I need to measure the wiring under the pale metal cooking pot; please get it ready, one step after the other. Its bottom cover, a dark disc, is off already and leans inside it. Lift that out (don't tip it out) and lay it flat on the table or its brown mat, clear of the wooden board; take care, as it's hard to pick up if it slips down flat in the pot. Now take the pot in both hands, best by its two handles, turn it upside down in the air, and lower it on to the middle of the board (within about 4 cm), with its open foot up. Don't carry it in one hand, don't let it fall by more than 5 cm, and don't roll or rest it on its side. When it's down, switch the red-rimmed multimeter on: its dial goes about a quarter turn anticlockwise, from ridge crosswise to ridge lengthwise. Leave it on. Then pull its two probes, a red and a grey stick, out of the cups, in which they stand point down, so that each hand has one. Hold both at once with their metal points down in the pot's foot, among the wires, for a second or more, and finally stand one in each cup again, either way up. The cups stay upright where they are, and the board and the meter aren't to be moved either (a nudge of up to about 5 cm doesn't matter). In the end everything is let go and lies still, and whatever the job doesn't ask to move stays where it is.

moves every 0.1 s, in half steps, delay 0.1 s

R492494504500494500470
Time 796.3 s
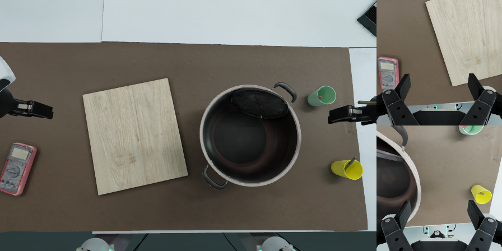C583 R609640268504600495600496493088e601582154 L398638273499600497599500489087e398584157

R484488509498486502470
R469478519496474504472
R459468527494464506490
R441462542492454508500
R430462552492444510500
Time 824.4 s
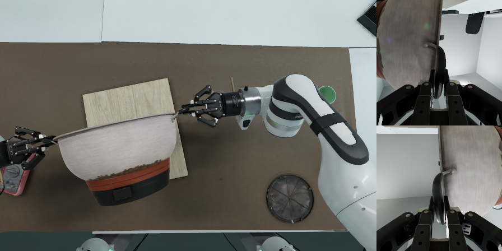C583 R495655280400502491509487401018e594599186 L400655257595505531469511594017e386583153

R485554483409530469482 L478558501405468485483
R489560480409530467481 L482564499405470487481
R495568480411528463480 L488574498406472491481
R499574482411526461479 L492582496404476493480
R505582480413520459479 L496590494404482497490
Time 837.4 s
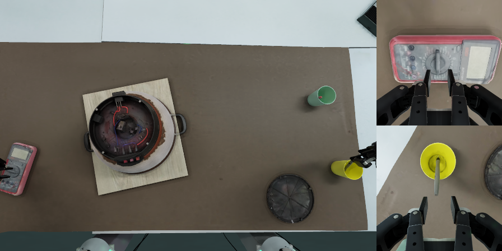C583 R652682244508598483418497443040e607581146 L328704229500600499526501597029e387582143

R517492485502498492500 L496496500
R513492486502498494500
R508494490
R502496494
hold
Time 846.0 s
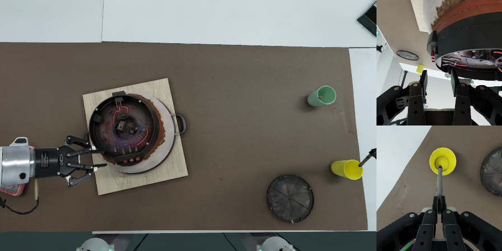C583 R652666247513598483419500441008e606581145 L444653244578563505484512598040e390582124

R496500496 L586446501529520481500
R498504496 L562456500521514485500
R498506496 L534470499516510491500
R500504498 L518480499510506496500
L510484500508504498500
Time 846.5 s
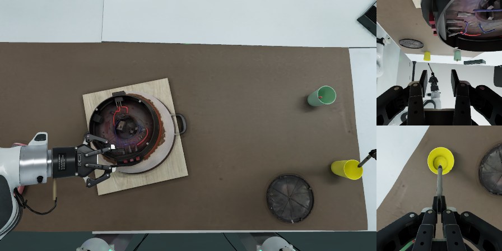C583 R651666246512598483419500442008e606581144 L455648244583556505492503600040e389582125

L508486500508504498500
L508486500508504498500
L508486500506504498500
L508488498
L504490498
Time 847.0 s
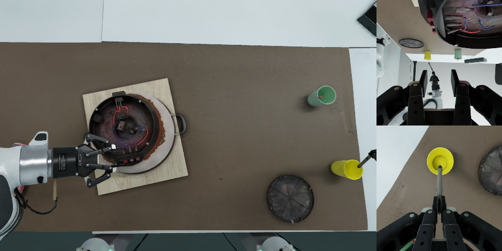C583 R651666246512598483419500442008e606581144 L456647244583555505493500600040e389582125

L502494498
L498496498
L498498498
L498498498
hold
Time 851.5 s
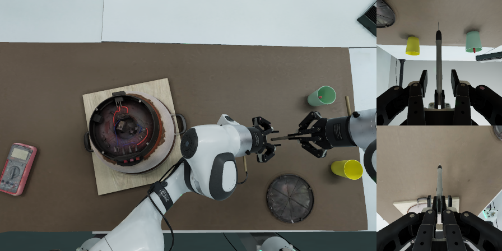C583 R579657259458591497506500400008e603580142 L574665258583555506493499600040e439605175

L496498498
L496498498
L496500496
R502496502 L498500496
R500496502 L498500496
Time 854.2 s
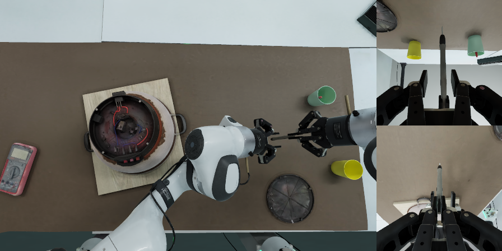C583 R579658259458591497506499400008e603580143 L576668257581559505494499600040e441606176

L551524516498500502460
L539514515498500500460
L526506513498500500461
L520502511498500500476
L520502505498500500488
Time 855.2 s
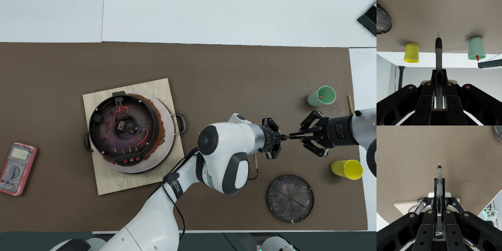C583 R581658260458591497506499400008e603580143 L582672259580560505494499600011e447613178

R488500496 L508502498
R486498494 L506500496
R486498494 L506500496
R486498494 L506500496
R486498494 L506500496
R486498494 L506500496
R486498494 L506500496
R486498494 L506500496
R486498494 L506500496
R486498494 L506500496
R486498494 L506500496
R486498494 L506500496
R486498494 L506500496
R486498494 L506500496
R486498494500498500522 L506500496
R486498494500498500522 L506498494
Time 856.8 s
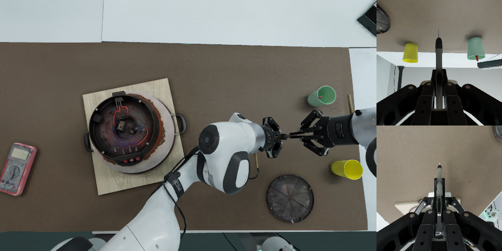C583 R581658260458591497505500400008e603580143 L582672260580560505494500600011e447614178

R486498492500498500522 L506500494
R492498494500498500510 L500498498
R502498496 L494496504
R506498498 L490496508
R508498498 L490496506
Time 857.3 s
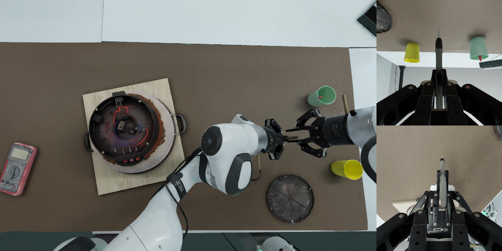C583 R579658260458591497507500400030e603580143 L584672259580560504495500600011e448614178

R508498498 L490496504
R506498498 L492498502
R504498496 L494496500
R502498496 L496496498
R508478496500500500510 L496496496
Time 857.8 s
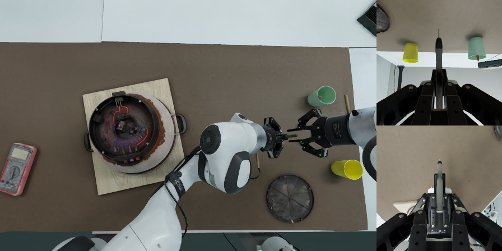C583 R580658260458591497507500400030e603580143 L583672260580560505494500600011e448614178

R516460497500500500510 L498498496
R543462515502498492509 L498500496
R567474532504496486500 L498502496
R594518559507490472500 L498502496
R613560584507486462500 L496502496
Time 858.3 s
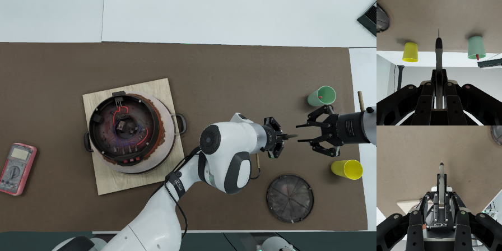C583 R587652262462592500507502400040e603581146 L583672260580560505494500600011e448614178

R622594606506482456500 L496502496
R624612622506482454500
R627616628506480452500
R626612626504480452500
R624602622504480454500
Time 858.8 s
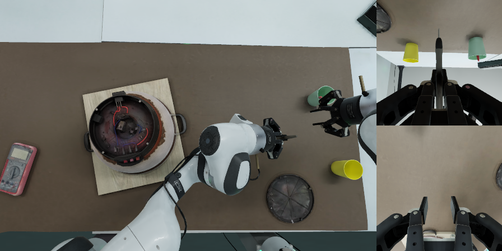C583 R609669279488599502516504401040e603585160 L583672259580560505494500600011e447614178

R622594618504480454500
R608580604503480458500
R593570593503482464500
R571552576501486472500
R554536560501488476500
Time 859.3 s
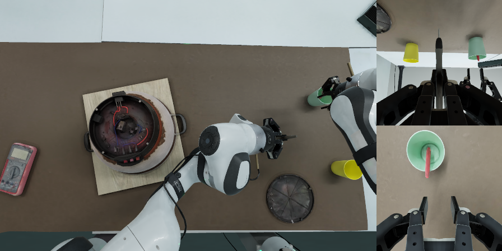C583 R626685295509599504524502403040e603591176 L583672259580560505494500600011e447613178

R538520543501490482500
R523508531502490486500
R517504521502492490500
R515502517502492490500
R515504517500492490500
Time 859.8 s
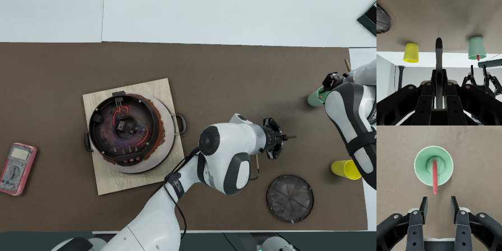C583 R629687298513599504526501403040e603594180 L583672259580560505494499600011e447613178

R513504516500492490500
R509506516500494494500
R504506514
R502506508
R500502504
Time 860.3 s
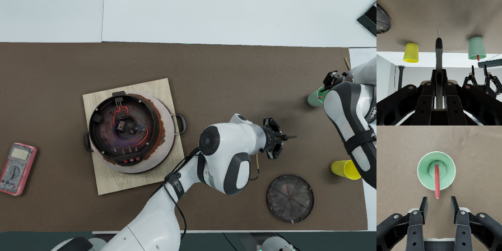C583 R631687300516599505529500404040e602595181 L583672259580560505494499600011e447613178

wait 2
R500498498
R500498496
R500500496
R498500496
R498500496
R498500496
R498500496
R500512498
R502526498
R506542500
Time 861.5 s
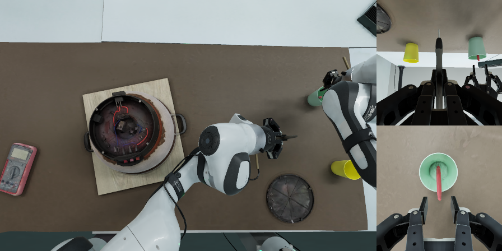C583 R631688300517598505529500404040e602596182 L583672259580560505494499600011e447613178

R508556502
R508554504
R508548504
R506530502502502500460
R504516500502502502460
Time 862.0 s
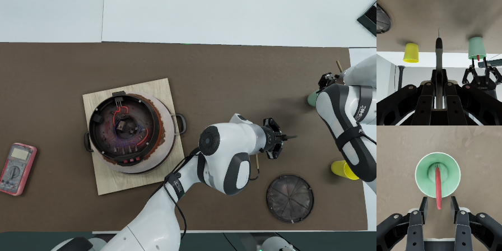C583 R632695301517598504529499404039e602597184 L583672259580560505494499600011e447613178

R502508500502502502463
R502504500502502502480
R500506498502502502493
R500506498502502502493
R500506498502502502493
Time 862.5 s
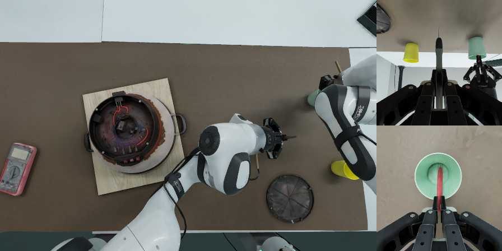C583 R632696301518598504529499404007e602598185 L583672259580560505494499600011e447613178

R500504498
hold
R498502496
R498502496
R492482494
R488462492
R478424491
R468390487
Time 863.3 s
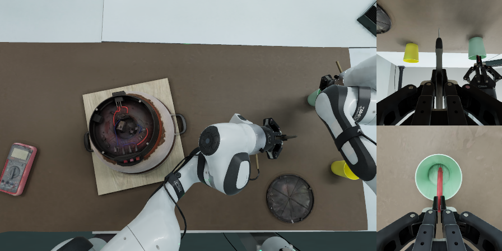C583 R633694301517598506529500404007e602597183 L583672259580560505494499600011e447613178

R461372483
R457366485
R466392487
R474420491
R484454495
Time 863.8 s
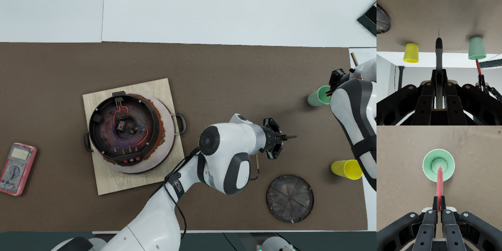C583 R627675299515599507529502404007e602593178 L583672259580560505494499600011e447613178

R490474498
R492484498
R492486500
R492486500
R492486500
R494486502
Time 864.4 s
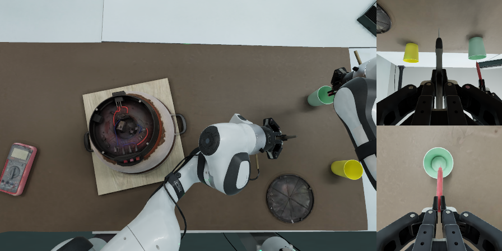C583 R626673299515599506529502404007e602592177 L583672259580560505494500600011e447613178

R500490502
R504496504
R504502504
R504504504
R502504504
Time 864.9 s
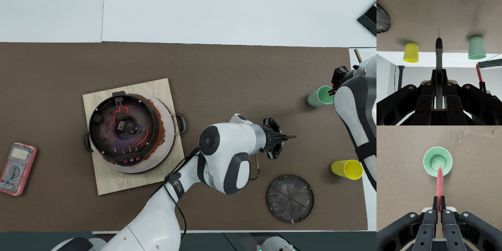C583 R626671298517598505528500404007e601592177 L583672259580560505494500600011e447614178

R502504504
R502502502
R502502502
hold
hold
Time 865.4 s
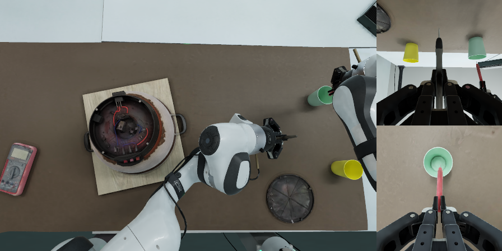C583 R626672299517598505529500404007e601592177 L583672259580560505494499600011e447613178

hold
R482490495498498502493 L482490501500498500490
R462480489498496506493 L464480503
R423464481496492512493 L428464503498494500490
R391448474495490516493 L396448500498494502490
R357432461495486524493 L356434493498492506490
R334420452493484528493 L329426484498492508490
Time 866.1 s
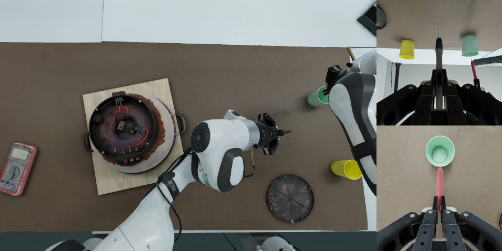C583 R614667297513599502533498406007e599592176 L574666264581558509490499599011e441608176

R322416444493484530493 L309428477496490508490
R320416442493484532493 L299434471494490508490
R320422444495484532493 L295444467494492508490
R320428444495482532493 L293450469494492508490
R320434444495482534493 L295454469494490508490
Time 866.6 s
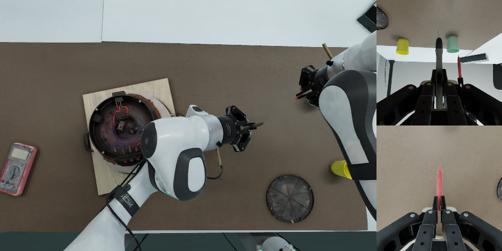C583 R584653290498600498542499409007e596590173 L547652267579559515483498598011e425593167

R318438444493482534493 L297458471494490506490
R318440444493482534493 L297464471494490506490
R318442444495482532493 L297468471494490506490
R316446444495482534493 L297474471494490506490
R314452447495484534493 L299480471494490506490
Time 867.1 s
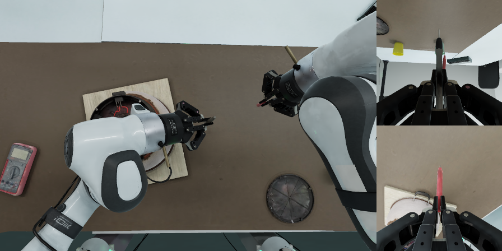C583 R547642281478597493553506415007e591589171 L509641270576561522473498596011e408583152

R314458447495484534493 L299488471494490506490
R314462449497484534493 L301492471494490506490
R310468455497482534493 L301498469494490506490
R307472461499484536493 L303502469494492506490
R305478463499484536493 L311508469494492504490
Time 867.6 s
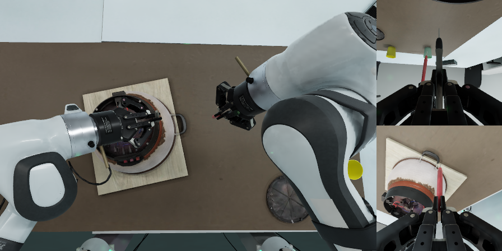C583 R512635270462592488560515422007e586590171 L473637272573562529465498594011e397581140

R305482465499484536493 L319512470494492504490
R311486465499486536493 L347522467494492504490
R317488466499488536493 L373530466494494504490
R343498474501490530493 L415546463494498502490
R367506481501492526493 L443556462492500502490
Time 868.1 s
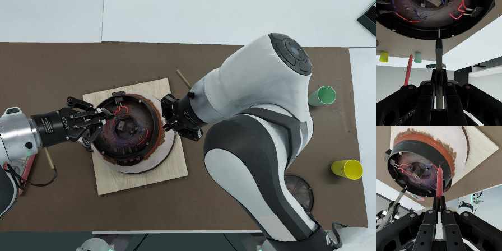C583 R482634263448584484564525427007e580593174 L447638273571562533459497591011e392581134

R402518489501494520493 L465566461492502502490
R426528499499496516493 L477568463494502500490
R446538504498496514493 L481564467
R454544506500496512493 L483558473
R460540505502496512493 L485542479
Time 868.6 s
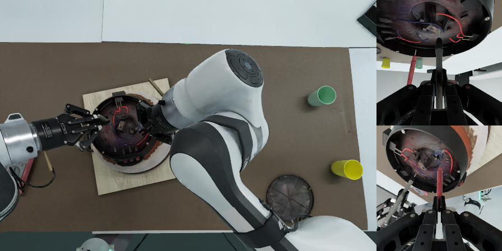C583 R467642262444581482563529428007e575597177 L442649270570564532461498592011e391581133

R462536501502496510493 L487528482
R470520497502496510493 L489516484
R478508493502498510493 L492512486
R482498493502498510493 L494510486
R486494490502498510493 L498504488
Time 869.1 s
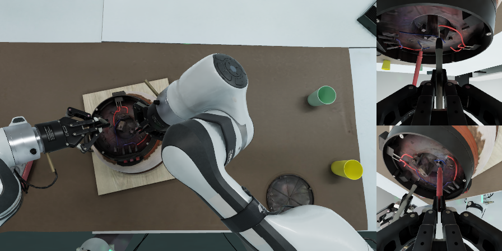C583 R464647263443580483563529428007e574599179 L440652269570564531460499592011e391581133

R486494490500496510493 L502498490
R486494490500496510493 L504494492
R490498490500498506493 L504492492
R496500492 L504494494
R500500494 L502496496
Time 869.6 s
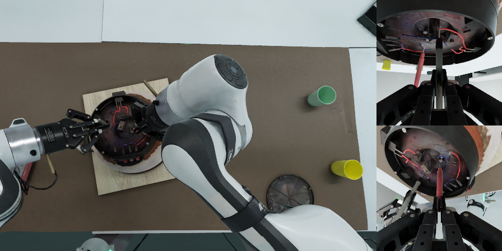C583 R462647262440578482563531429007e574599179 L441652268570564531460499592011e391581133

R502498496
R504496496
R504494496
R504496496
R504496498
R504498498
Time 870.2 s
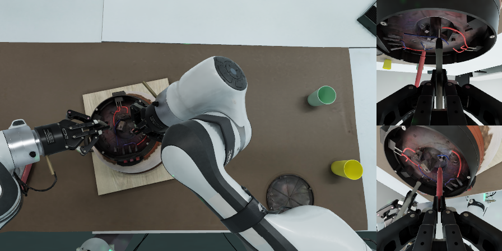C583 R462646262440578482563532429007e574599179 L441652268571564531460499592011e390581132

hold
hold
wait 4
R510482500 L502486502
R516464497 L504470504
R538434497 L510440504
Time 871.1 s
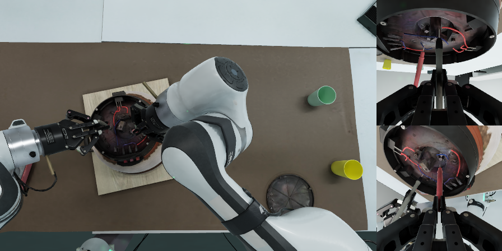C583 R463646262440578482563532429007e575598178 L441652268570564531460499592011e390581132

R560412494500502498493 L518416503
R604436504498508494493 L556420496498506502490
R639468515496514492493 L592434489496510502490
R663506522494518488493 L624462486496512504490
R673530522494520488493 L640484487496512504490
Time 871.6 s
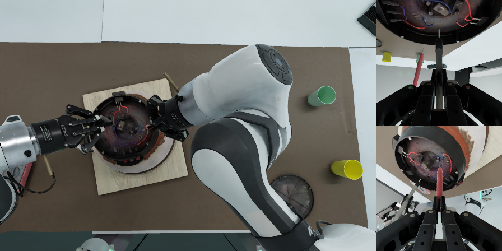C583 R478635264441580486561532427007e580593173 L450639268572562531461499592011e391581131

R675538518496518488493 L646500493496512504490
R673540516496518490493 L648508501498510504490
R673536514498516490493 L650514509498510502490
R671534514498516490493 L653516513498510500490
R669532516498516490493 L653520513498510498490
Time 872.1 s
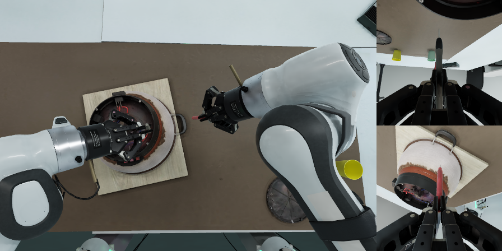C583 R515642272446584493550526418007e591587165 L480638263574563525469498595011e396581136

R669534518500516488493 L653522513496510498490
R671534520500516488493 L655526513496510498490
R671536520500516486493 L657528513498510498490
R673536522500518486493 L657534515498510498490
R671534522500516486493 L657538515498510498490
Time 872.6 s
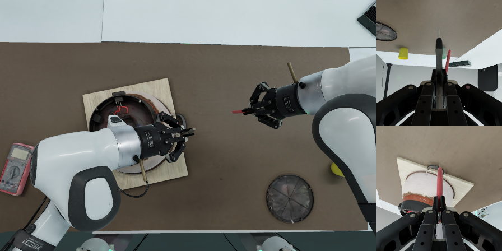C583 R545648277448586499541523412007e597584161 L505642261575563520476499597011e404582145

R671534524502516486493 L657542515498510496490
R671532526502516486493 L657544515498510496490
R671532528502518486493 L657548515498508496490
R669534532502518486493 L657550515496508496490
R669536536502518486493 L657554515496508496490
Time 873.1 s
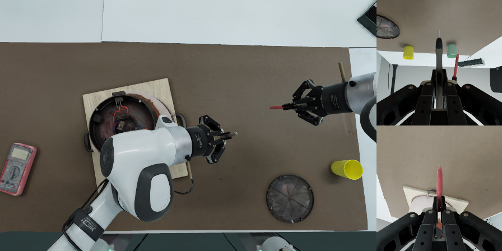C583 R581655283454588506527521406007e602584160 L536651259577562514483498599011e417587159

R670540542502516486493 L655556517498510496490
R672544548502516486493 L653562519498510496490
R674546554500516486493 L651566519500510498490
R670544558499516484493 L641566521500508498490
R668540562499516484493 L633562521500506498490
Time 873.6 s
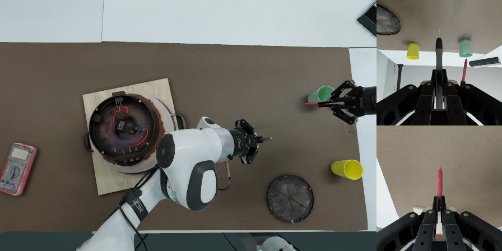C583 R613661286459590514514522404007e607586164 L563662257579561508490499600011e431597170

R646536559500512486493 L613554524498506498490
R628532556498510488493 L597546525
R594524549498506490493 L571534526500502498490
R568518544498502492493 L553526526
R539512537498498494493 L531516525
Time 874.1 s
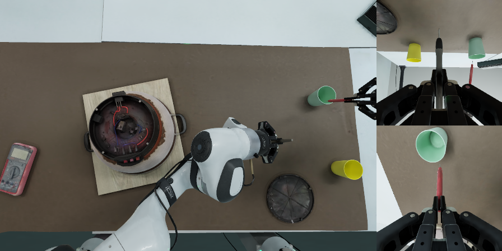C583 R636666291464592518506522403007e611589171 L579670256580560506494499600011e442608176

R521506531498496494493 L517510523
R511504526498496496493 L507506522
R509502522498496496493 L503508520
R509504520498496496493 L503508520
R509504520498496496493 L501510518
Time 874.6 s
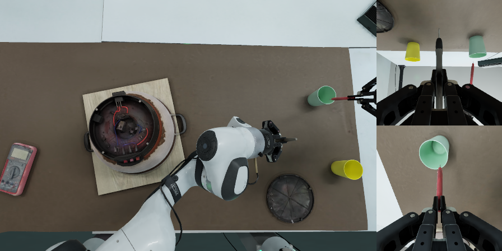C583 R637666293465592519506522403007e612591173 L581670257580560506493499600011e444610177

R507502520 L500508514
R509498518 L498506508
R506494512
R506492506
R506492498 L500496494
